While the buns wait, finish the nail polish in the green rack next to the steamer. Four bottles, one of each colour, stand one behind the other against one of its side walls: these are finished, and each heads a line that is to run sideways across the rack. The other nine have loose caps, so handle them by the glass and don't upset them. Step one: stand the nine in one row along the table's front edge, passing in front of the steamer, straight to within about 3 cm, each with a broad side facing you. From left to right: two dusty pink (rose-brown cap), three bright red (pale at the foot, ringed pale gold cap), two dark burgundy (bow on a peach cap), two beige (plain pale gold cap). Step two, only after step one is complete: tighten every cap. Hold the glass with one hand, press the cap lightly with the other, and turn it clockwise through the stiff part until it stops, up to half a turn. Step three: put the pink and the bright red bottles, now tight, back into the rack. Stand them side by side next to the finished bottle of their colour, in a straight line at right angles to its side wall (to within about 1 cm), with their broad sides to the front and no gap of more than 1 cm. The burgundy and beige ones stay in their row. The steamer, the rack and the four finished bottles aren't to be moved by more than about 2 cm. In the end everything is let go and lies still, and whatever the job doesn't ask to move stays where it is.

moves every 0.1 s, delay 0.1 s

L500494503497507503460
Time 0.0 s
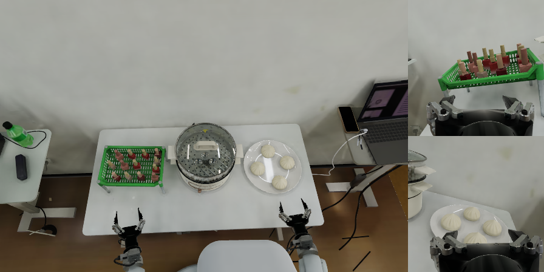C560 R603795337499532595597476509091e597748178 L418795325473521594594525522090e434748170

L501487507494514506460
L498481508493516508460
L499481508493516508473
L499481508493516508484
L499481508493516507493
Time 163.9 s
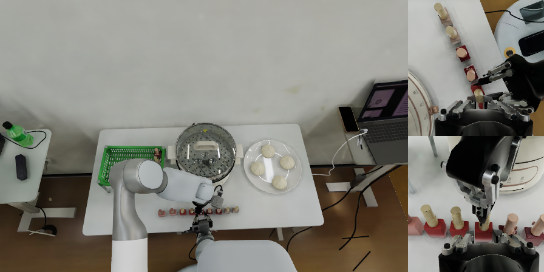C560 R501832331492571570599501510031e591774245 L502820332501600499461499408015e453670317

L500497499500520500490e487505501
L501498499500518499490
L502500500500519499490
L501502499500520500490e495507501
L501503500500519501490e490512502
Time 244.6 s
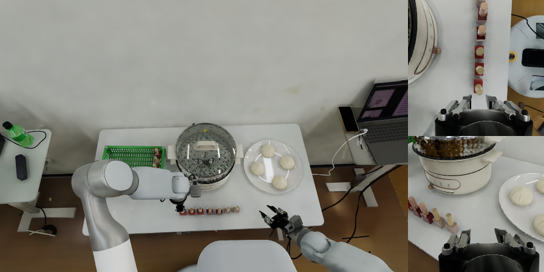C560 R574806329461567563585501552044e651691238 L479809332502600499506499400028e436657310

L503502499
hold
Le505498500
Le505498500
L500499503
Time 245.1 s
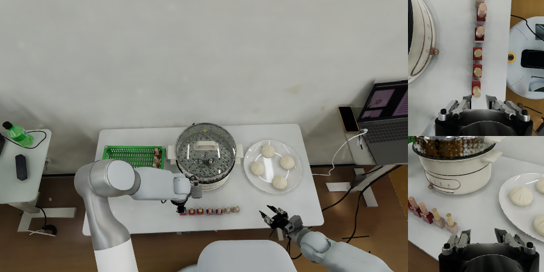C560 R574806329461567563585501552044e651691238 L480810331502600499507499400028e437658310

L501500502
hold
hold
hold
hold
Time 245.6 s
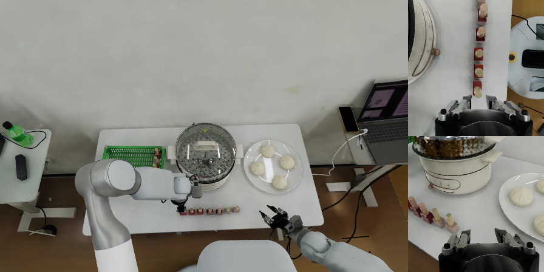C560 R574806329461567563585501552044e651691238 L480810332502600499507499400028e438658311

hold
hold
L500512500500500500517
L500525500500500500517
L499532497499500500513
L499528497
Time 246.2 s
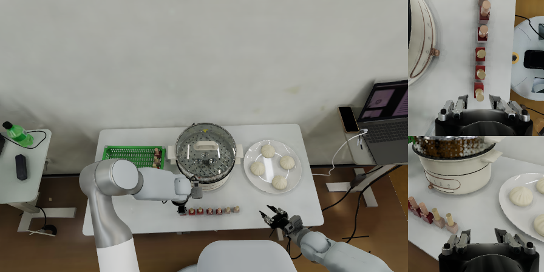C560 R574806329461567563585501552044e651691238 L480816332502600500507500400043e438662312

L499522498
L500513498e495514503
L500510499e494513502
L501511499
L500511498
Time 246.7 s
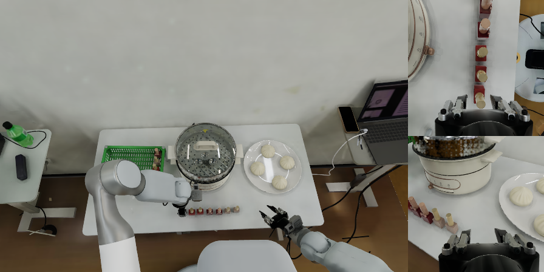C560 R574806329461567563585501552044e651691238 L480824332502600499507499400045e438670315

L500510498
L500509499
L500509499
L500509499
L500507498
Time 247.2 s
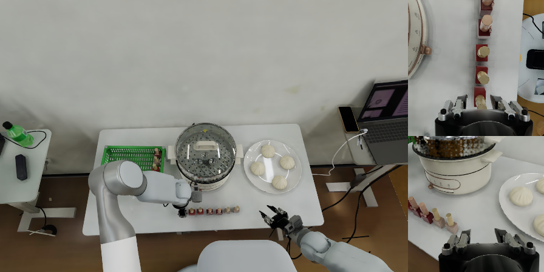C560 R574806329461567563585501552044e651691238 L480828332502600499507499400045e439673316

L500504498
L500502499
L500502499e496504500
L500502498e495503500
L500501498
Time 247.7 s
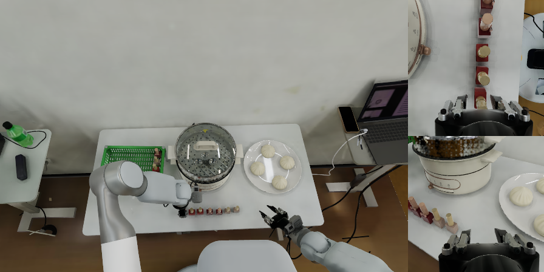C560 R574806329461567563585501552044e651691238 L480829332502600499507499400045e439675316

hold
L500500499500501500471
L500500499500501500471
L500500499500500500479
L500500500500500500494
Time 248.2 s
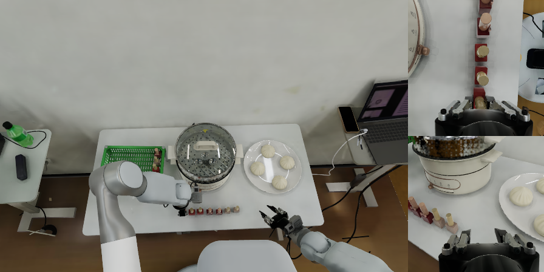C560 R574806329461567563585501552044e651691238 L480829332502600499506499400022e438675316

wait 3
L500486500500500500506
L500472500
L497458507
L493453511
L487452517
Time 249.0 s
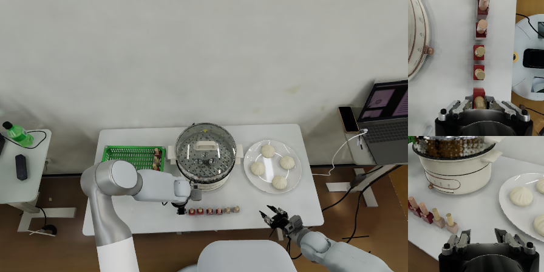C560 R574806329461567563585501552044e651691238 L479818332502600498506498400021e436666313

L484453520501501500500
L482455522
L482455523502501500500
L481455524
L481454524501501500500e497469479
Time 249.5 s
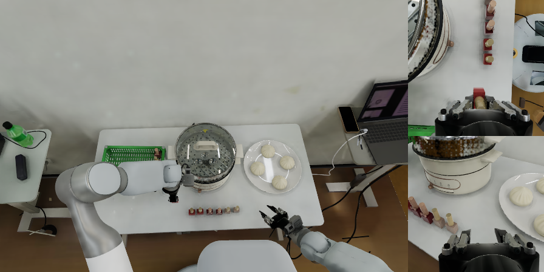C560 R574806329461567563585501552044e651691238 L471796340502600498504498400021e430649304

L480456526e498473480
L477458529502501501500
L476468529
L475477528
L477485524
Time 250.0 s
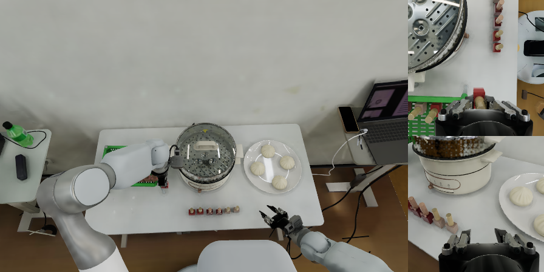C560 R574806329461567563585501552044e651691238 L461777351502600498502498400021e428639296

L476490525501500500500
L474494527e489509502
L474497525501500500500e489511504
L476498524
L474498526500501500500
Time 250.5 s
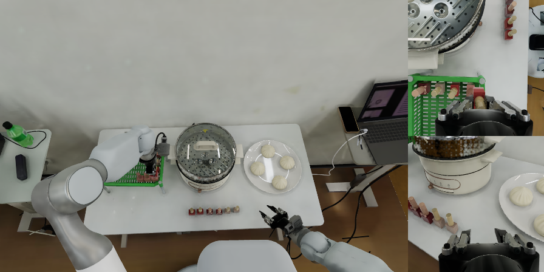C560 R574806329461567563585501552044e651691238 L449774362502600499501499400021e425642296

L473499525
L474503525
L473507525
L476509522
L486520514
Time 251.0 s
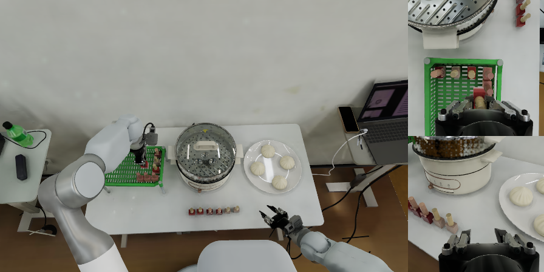C560 R574806329461567563585501552044e651691238 L437775374502600499500499400021e424649300

L495531507
L499533501
L502530501
L503526502
L503523500e497516506
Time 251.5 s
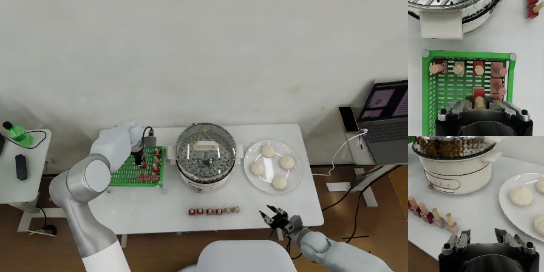C560 R574806329461567563585501552044e651691238 L434789376502600499501499400021e424658306

L502518501e496514504
L502514501
L503511501
L504508501
L506506501
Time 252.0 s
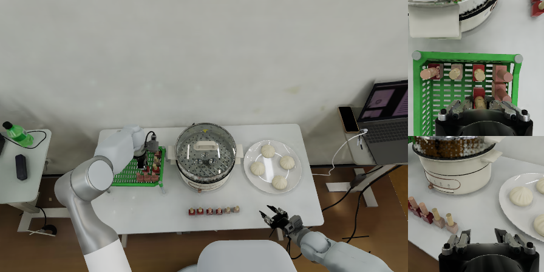C560 R574806329461567563585501552044e651691238 L436797376502600499500499400021e423663308

L506505502
L505505501
L505506501
L504504501
L503502501
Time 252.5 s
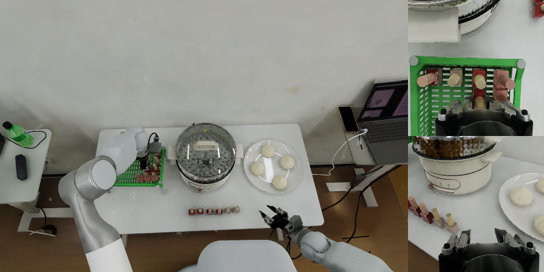C560 R574806329461567563585501552044e651691238 L438800376502600499500499400021e424665309

hold
hold
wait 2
L500500500500501500514
L500500500500501500507
hold
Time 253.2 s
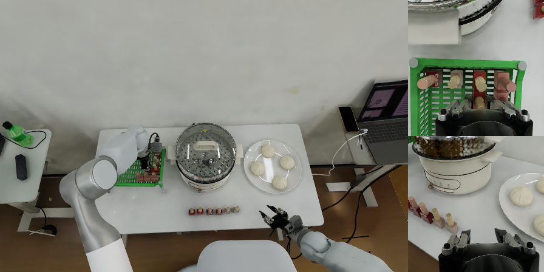C560 R574806329461567563585501552044e651691238 L438800376502600499500499400027e425665309

hold
hold
hold
L500484500
L500469500
L500454503
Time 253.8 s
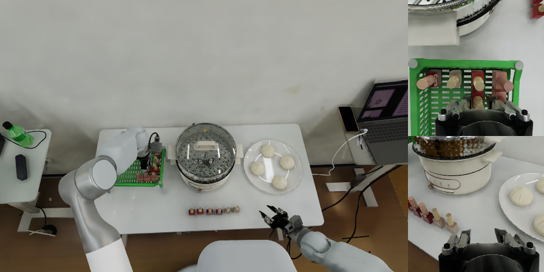C560 R574806329461567563585501552044e651691238 L439797376502600498499498400028e425663308

L499449501
L509460493
L519473484
L521485481
L524491480
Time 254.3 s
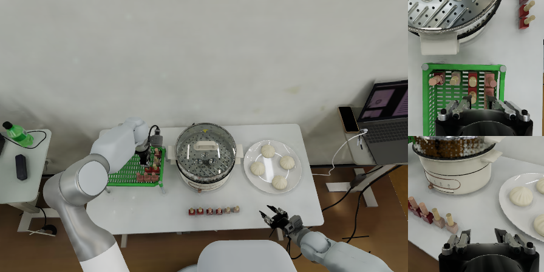C560 R574806329461567563585501552044e651691238 L443779373502600499500499400028e424651302

L527497477500499500500e497490492
L528499476e497492493
L527501477
L528504476
L526505477500500499500
